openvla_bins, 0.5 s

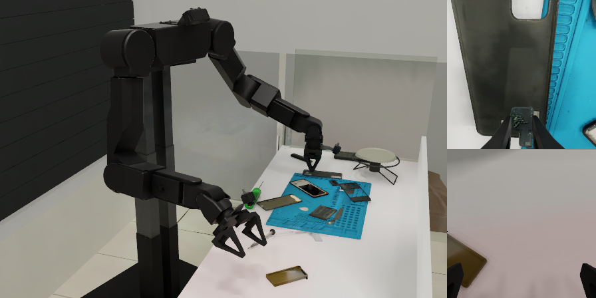R 72 248 1284, 63 69 -35, -59 13 -80, 99. L 354 76 2024, 1 94 35, -25 34 -91, 18. Base. Camera 797, 0 -94 -34

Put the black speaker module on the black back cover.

128 128 128 128 128 128 252 128 135 129 126 127 128 10 128 128 128
